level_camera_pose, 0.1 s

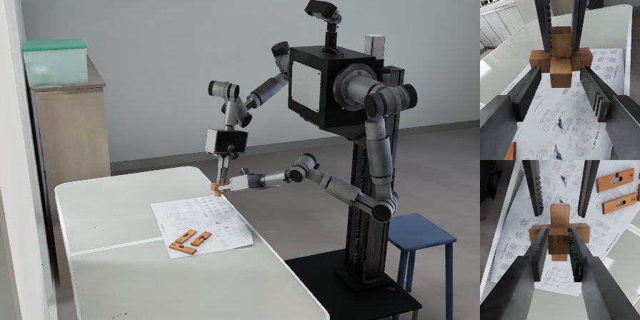R -65 713 1758, -15 97 -20, -66 -25 -70, 18. L -48 735 1733, -73 38 56, 67 27 69, 37. Camera 864, 0 34 94, 100 0 0
R484678689485597480434475430018 L488684683427538556567527569037

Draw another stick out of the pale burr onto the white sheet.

R484678689485597480434475430000 L486686684426536556566527570037
